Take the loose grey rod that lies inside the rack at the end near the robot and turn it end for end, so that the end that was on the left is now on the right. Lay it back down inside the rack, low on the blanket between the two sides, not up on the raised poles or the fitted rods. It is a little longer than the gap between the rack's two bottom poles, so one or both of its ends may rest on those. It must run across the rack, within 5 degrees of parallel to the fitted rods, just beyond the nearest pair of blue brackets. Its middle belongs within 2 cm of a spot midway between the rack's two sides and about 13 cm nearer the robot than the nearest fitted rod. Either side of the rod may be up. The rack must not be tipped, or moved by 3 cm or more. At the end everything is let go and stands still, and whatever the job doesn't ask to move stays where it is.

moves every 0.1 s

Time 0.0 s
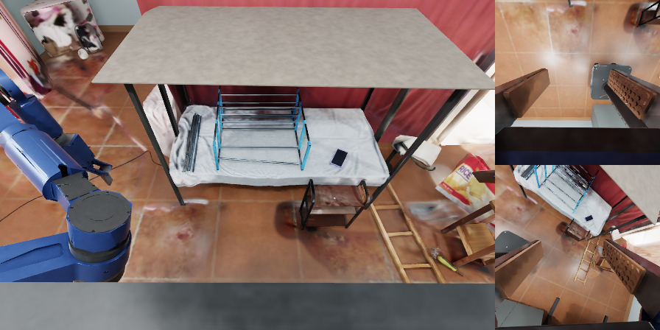C552 R613585316501584554583469546075 L391647347501600498600499498076 E500552

L499501501500501500500 B500500502
L496506503500504501500
L494512507500507502500
L492519510500511503500
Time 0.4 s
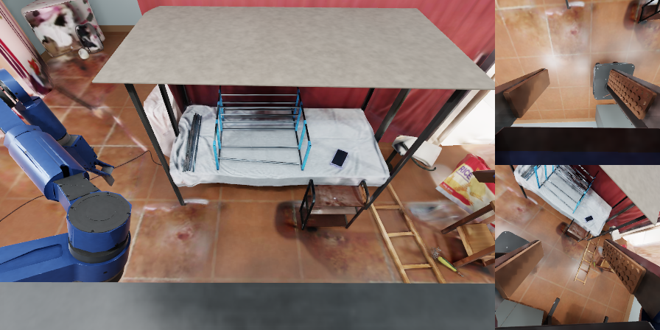C552 R613585316501584554583469546075 L390650350500600499599500489076 E500552

L490524513500515504500
L489529515500518504500
L488535516500521505500
L488540516500523505500
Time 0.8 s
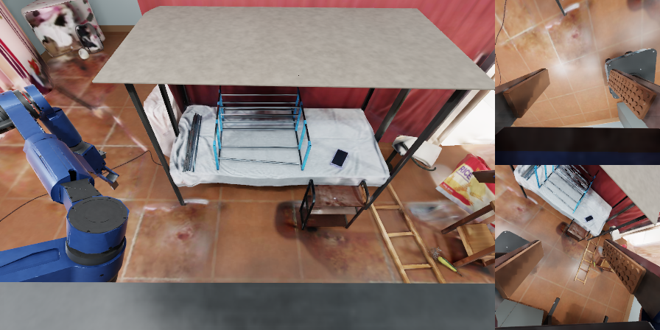C552 R613585316501584554583469546075 L386663357493600502591507460076 E500552

L490545516500525504500
L491550516500526504500
L492554514499528505500
L494557510499528504500
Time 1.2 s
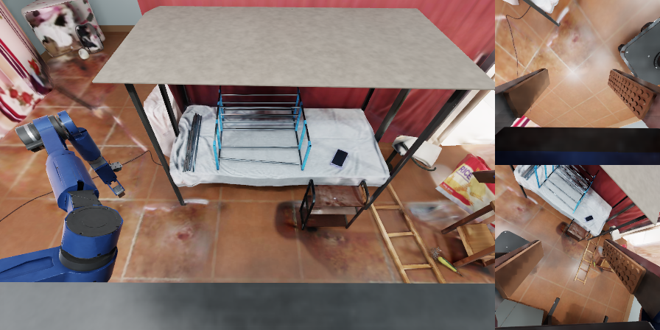C552 R613585316501584554583469546075 L384684365489599506566513426076 E500552

L496559507499529503500
L497561502499529504500
L499563498499528504500
L501563492499527503500
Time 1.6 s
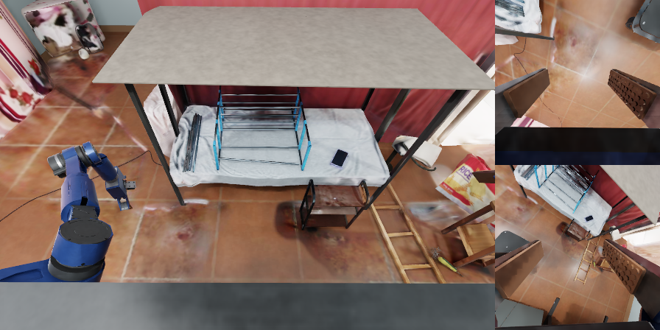C552 R613585316501584554583469546075 L384709367487598512527515405076 E500552

L501562487499527502500
L501560482499526503500
L502558477499524503500
L503554474499522502500
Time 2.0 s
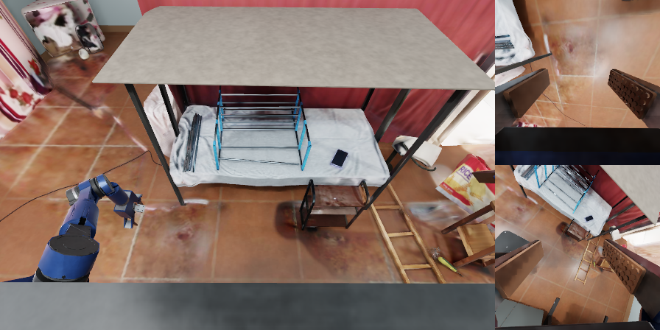C552 R613585316501584554583469546075 L386733361489598517488516402076 E500552

L502550471499520503500
L501546468499518503500
L501542467499517502500
L500537467499515502500
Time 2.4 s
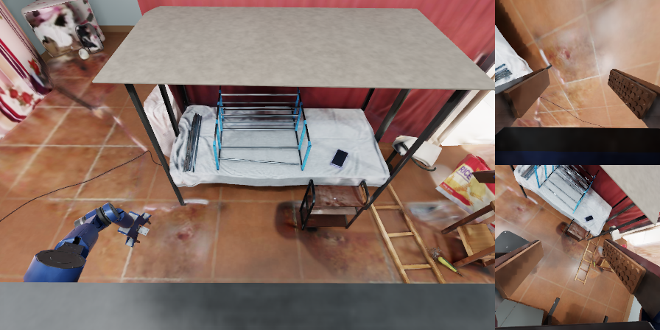C552 R613585316501584554583469546075 L388752350491598520460515409076 E500552

L500532468499513503500
L499527470499511503500
L498521474499509502500
L498517478499507502500
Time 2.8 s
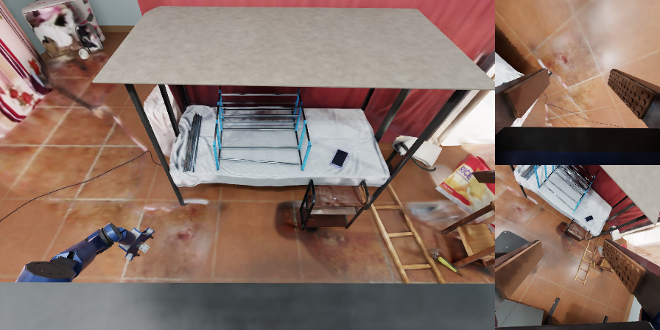C552 R613585316501584554583469546075 L388762340491597521446513417076 E500552

L498512483499504501500
L498507489499502501500
L497503495
L498501497
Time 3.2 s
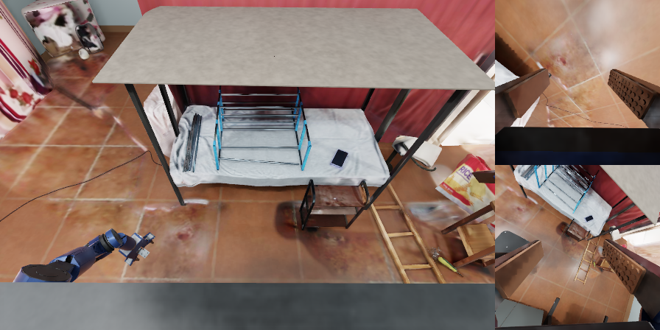C552 R613585316501584554583469546075 L388764337490597520443511418076 E500552

L498500498
L498501498
L498501498
L498500498
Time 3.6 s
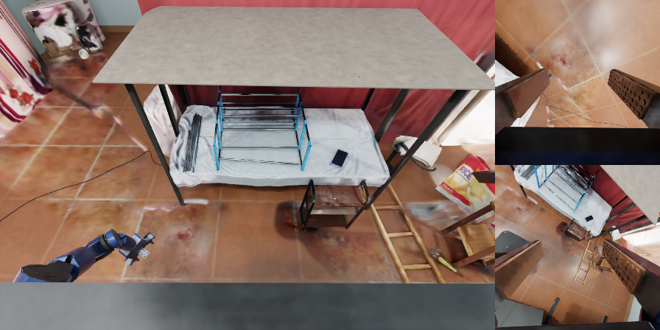C552 R613585316501584554583469546075 L388764336490597520443511418076 E500552

hold
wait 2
B504497497
B508495495
B512492492
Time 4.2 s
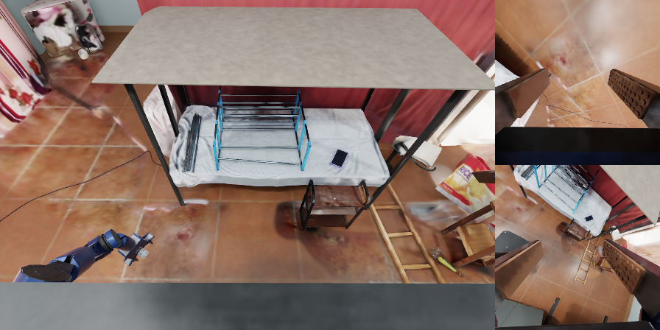C552 R613585316501584554583469546075 L387764336490597520443511418076 E500552

B515490491
B517489491
B517489491
B517489491
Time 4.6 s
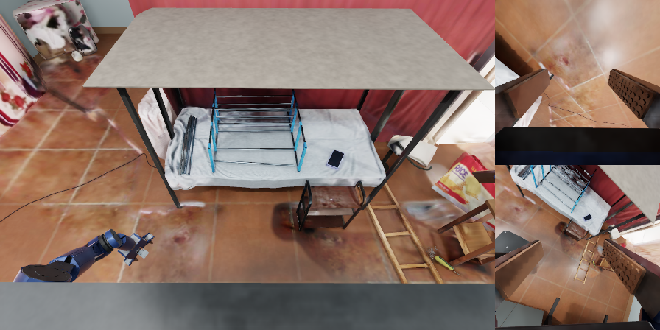C552 R613585316501584554583469546075 L387764336490597520443511418076 E500552

B517489491
B517489490
B517489490
B517489490
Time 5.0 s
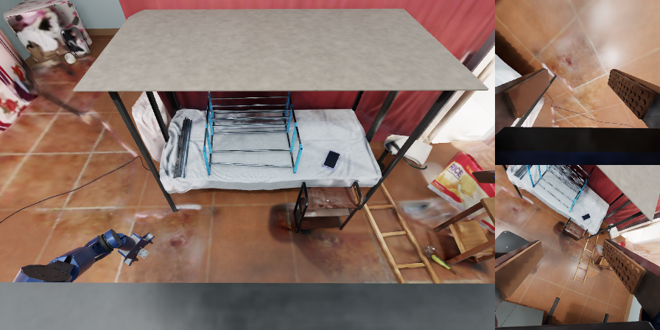C552 R613585316501584554583469546075 L387764336490597520443511418076 E500552

B517489490
B516489490
B516489490
B516489491
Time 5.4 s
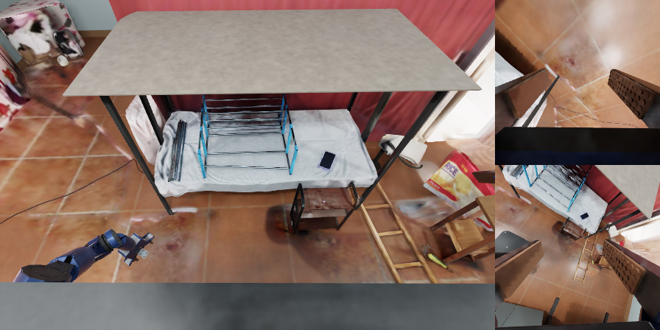C552 R613585316501584554583469546075 L387764336490597520443511418076 E500552

B517489491
B517489490
B517489490
B517489490
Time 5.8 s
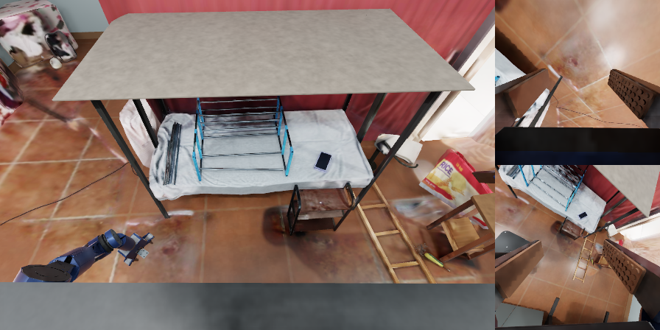C552 R613585316501584554583469546075 L387764336490597520443511418076 E500552

B517489490
B517489491
B517489491
B517489490
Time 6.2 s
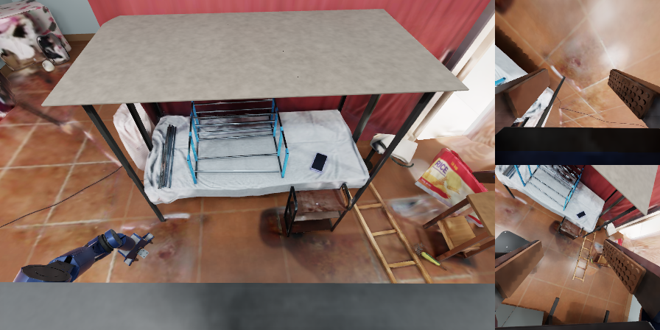C552 R613585316501584554583469546075 L387764336490597520443511418076 E500552

B517489490
B517489490
B517489490
B517489491
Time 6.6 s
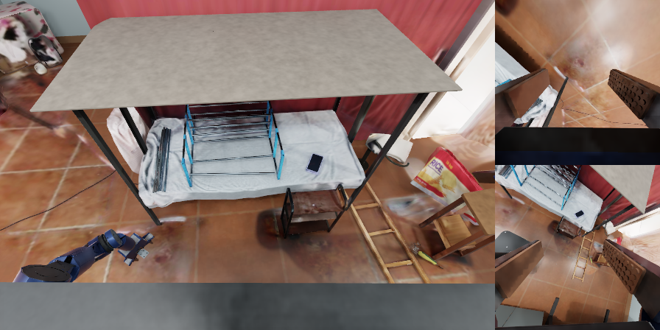C552 R613585316501584554583469546075 L387764336490597520443511418076 E500552

B517489491
B517489490
B517489490
B517489490
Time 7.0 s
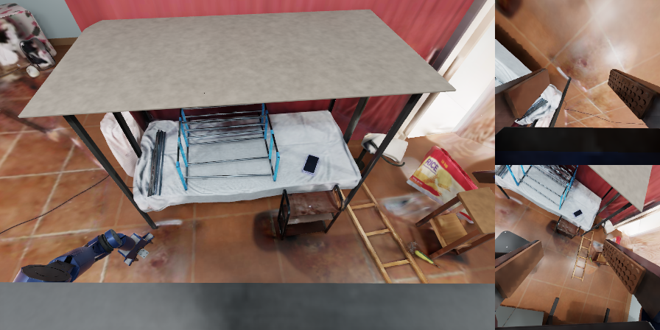C552 R613585316501584554583469546075 L387764336490597520443511418076 E500552

B517489490
B516489490
B516489490
B516489491
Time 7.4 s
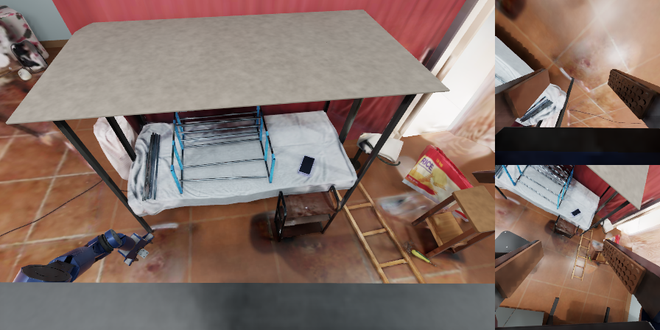C552 R613585316501584554583469546075 L387764336490597520443511418076 E500552

B517489491
B517489491
B517489490
B517489490
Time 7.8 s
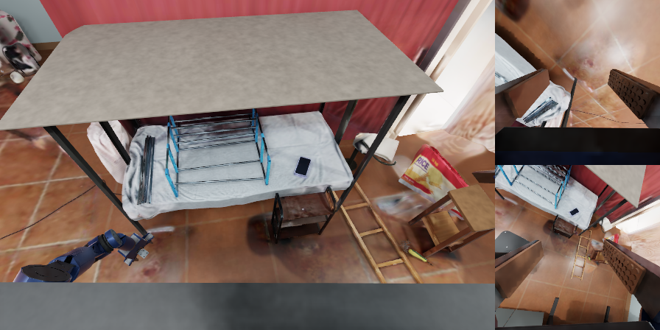C552 R613585316501584554583469546075 L387764336490597520443511418076 E500552

B517489490
B517490490
B517490490
B517489490
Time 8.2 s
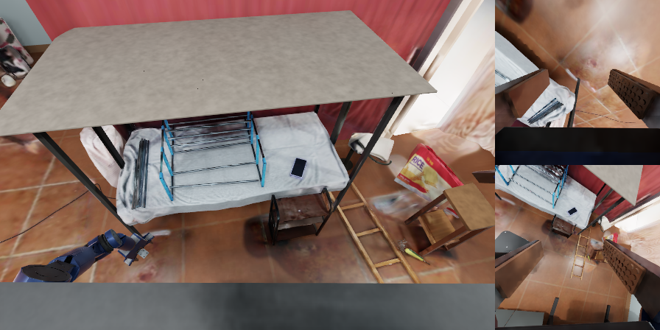C552 R613585316501584554583469546075 L387764336490597520443511418076 E500552

B517489491
B517489491
B517489491
B517489490
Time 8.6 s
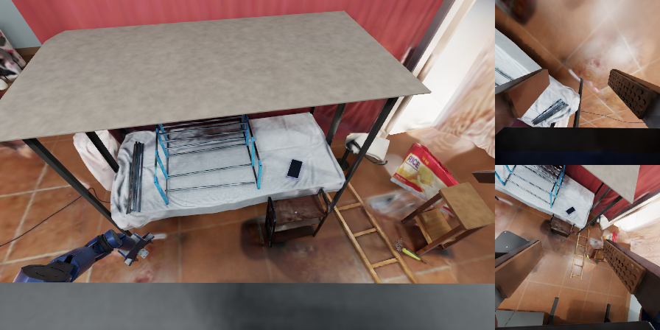C552 R613585316501584554583469546075 L387764336490597520443511418076 E500552

B517489490
B517489490
B517489490
B517490490
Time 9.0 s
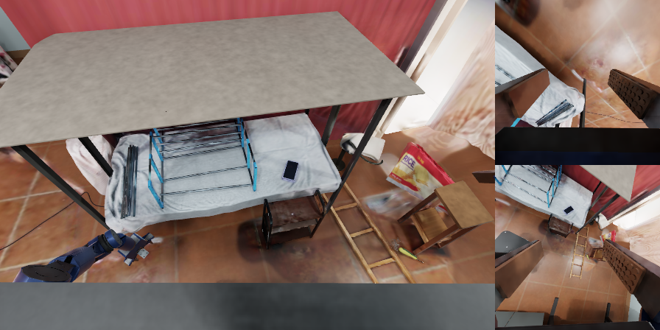C552 R613585316501584554583469546075 L387764336490597520443511418076 E500552

B517490490
B517490490
B517489490
B517489491
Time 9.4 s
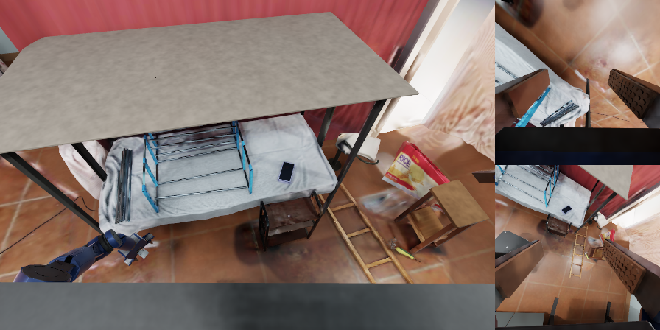C552 R613585316501584554583469546075 L387764336490597520443511418076 E500552

B517489491
B517489491
B517489490
B517489490
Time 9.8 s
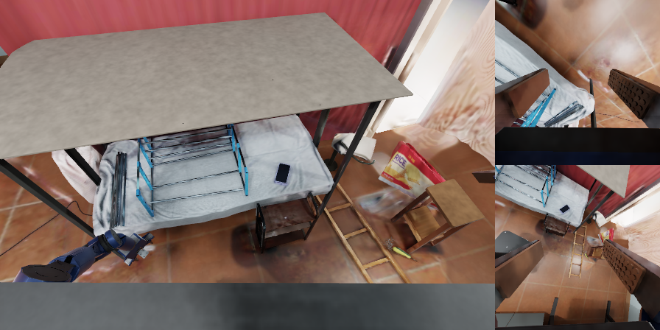C552 R613585316501584554583469546075 L387764336490597520443511418076 E500552

B517489490
B517489490
B517490490
B517490490
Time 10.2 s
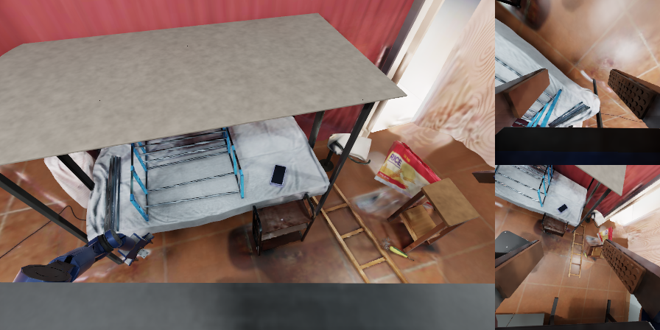C552 R613585316501584554583469546075 L387764336490597520443511418076 E500552

B517490491
B517489491
B517489490
B517489490
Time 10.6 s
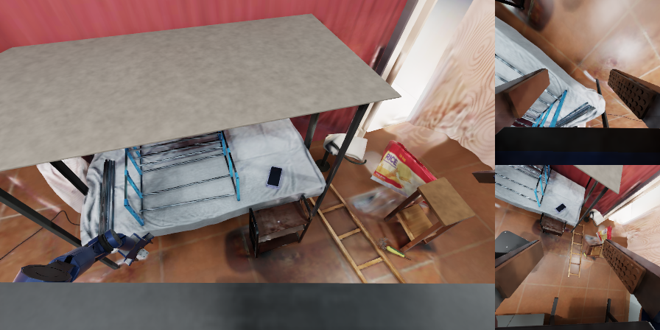C552 R613585316501584554583469546075 L387764336490597520443511418076 E500552

B517489490
B517489490
B517490491
B517490491
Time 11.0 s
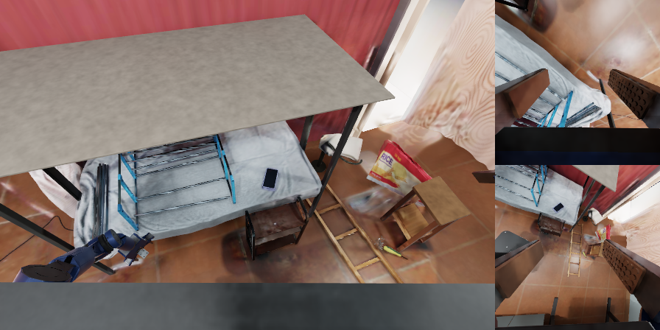C552 R613585316501584554583469546075 L387764336490597520443511418076 E500552

B517490490
B517489490
B517489490
B517489490
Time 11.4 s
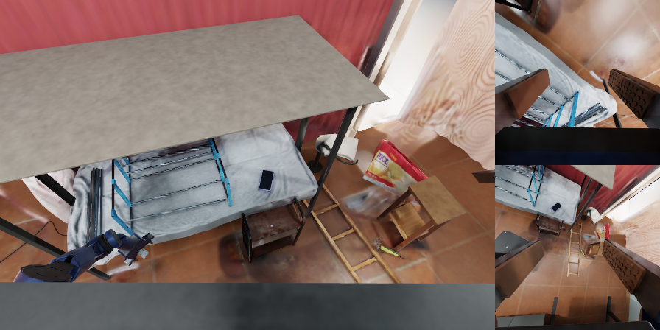C552 R613585316501584554583469546075 L387764336490597520443511418076 E500552

B517489491
B517490491
B517490491
B517490490
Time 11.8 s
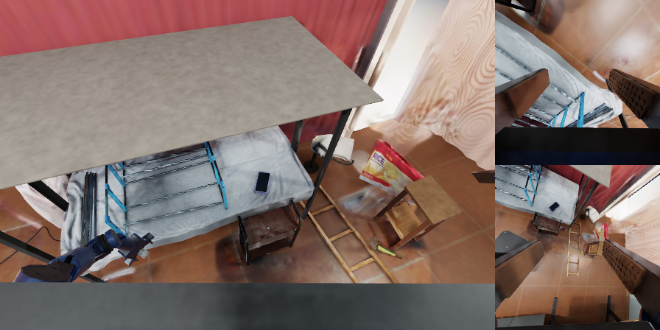C552 R613585316501584554583469546075 L387764336490597520443511418076 E500552

B517489490
B517489490
B517489490
B517489491
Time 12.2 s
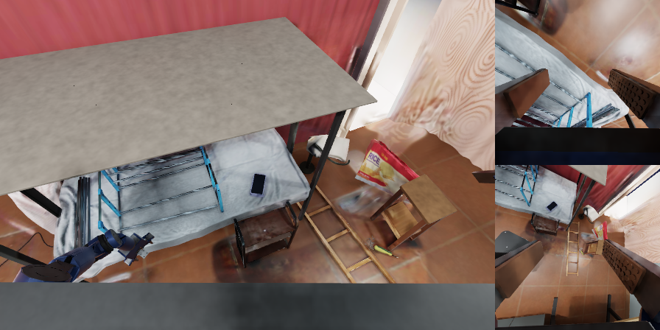C552 R613585316501584554583469546075 L387764336490597520443511418076 E500552

B517490491
B517490491
B517490490
B517490490
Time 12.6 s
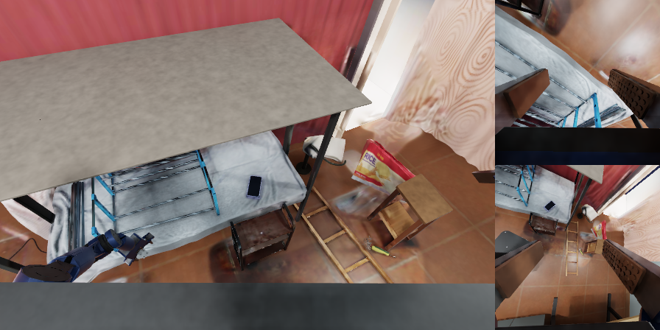C552 R613585316501584554583469546075 L387764336490597520443511418076 E500552

B517489490
B517489490
B517489490
B517490491
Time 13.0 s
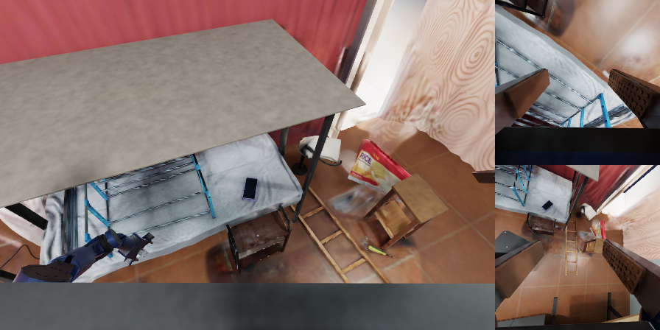C552 R613585316501584554583469546075 L387764336490597520443511418076 E500552

B517490491
B517490490
B517490490
B517489490
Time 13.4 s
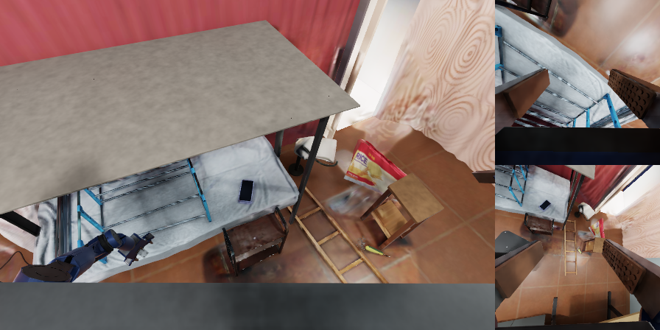C552 R613585316501584554583469546075 L387764336490597520443511418076 E500552

B517489490
B517489491
B513492493
B509495496
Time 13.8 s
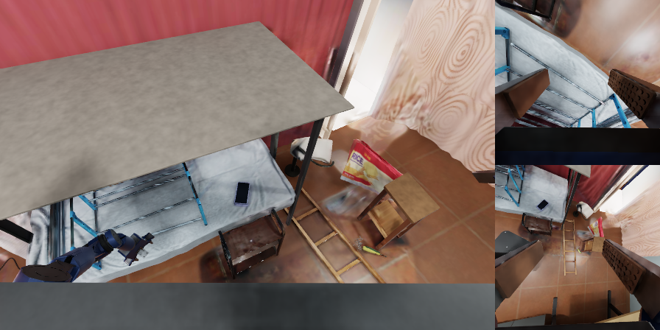C552 R613585316501584554583469546075 L387764336490597520443511418076 E500552

B505498498
hold
hold
hold
hold
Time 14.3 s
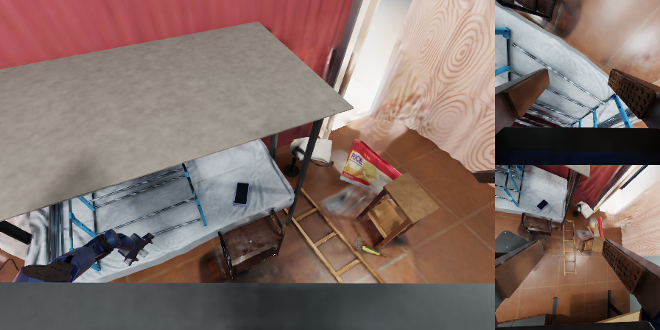C552 R613585316501584554583469546075 L387764336490597520443511418076 E504552

E657500
E657500
E616500
E546500
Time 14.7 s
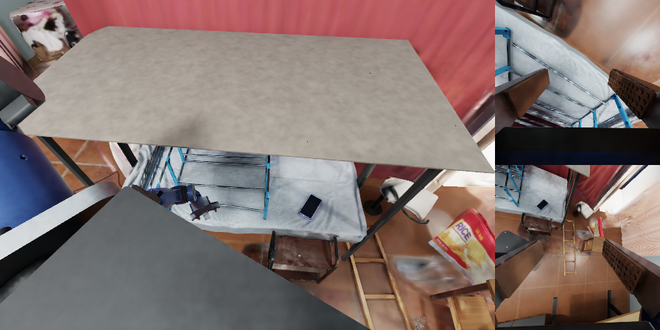C552 R639585248528584546595469497075 L455764380502597523410511459076 E530552

E508500
hold
hold
L500505503500507501500
L500509508500513502500
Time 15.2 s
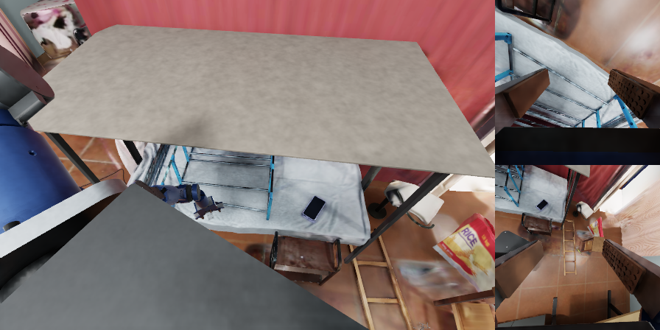C552 R639585246529584546595469496075 L458765380503597522407511464076 E531552

L498507510501510502500
L499507510501511503495
L501509509500513503495
L500506510500511502500
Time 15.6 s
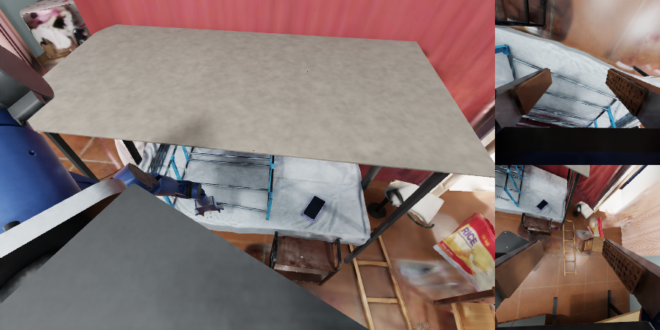C552 R639584246529584546595469496075 L457768384503598522402507483071 E531552

L500509509501511502500
L499509512501514503500
L500509509500511503500
L501509509501511503500
